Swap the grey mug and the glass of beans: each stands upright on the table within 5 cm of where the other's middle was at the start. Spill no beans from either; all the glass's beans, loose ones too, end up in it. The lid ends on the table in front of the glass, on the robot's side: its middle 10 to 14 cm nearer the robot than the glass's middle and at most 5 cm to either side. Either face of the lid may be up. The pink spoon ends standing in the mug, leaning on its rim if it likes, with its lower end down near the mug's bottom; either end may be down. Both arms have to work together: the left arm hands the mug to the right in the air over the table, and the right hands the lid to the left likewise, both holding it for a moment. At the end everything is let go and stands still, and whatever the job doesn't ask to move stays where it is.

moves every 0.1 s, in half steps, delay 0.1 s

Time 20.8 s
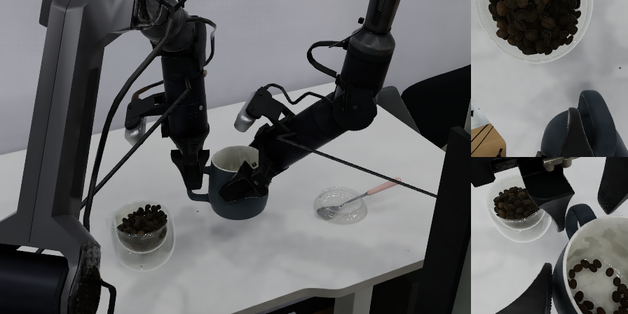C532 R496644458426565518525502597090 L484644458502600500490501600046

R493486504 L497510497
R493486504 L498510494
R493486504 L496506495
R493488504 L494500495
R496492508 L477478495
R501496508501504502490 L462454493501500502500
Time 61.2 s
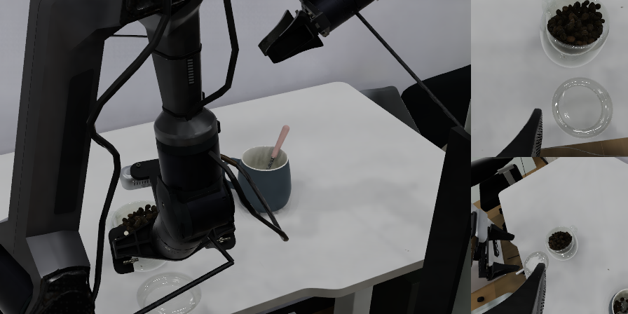C532 R508598470417551475491532594100 L477643413476575562593500537099

hold
hold
hold
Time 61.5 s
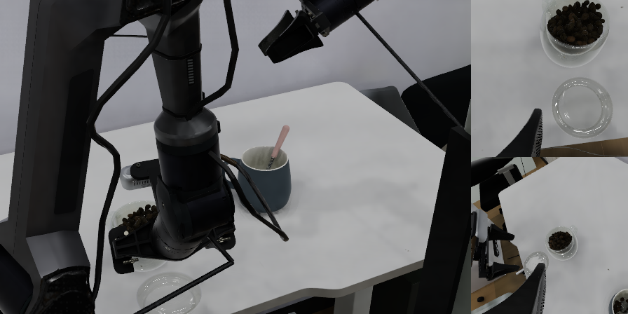C532 R508598470417551475491532594100 L477643413476575562593500537099

done
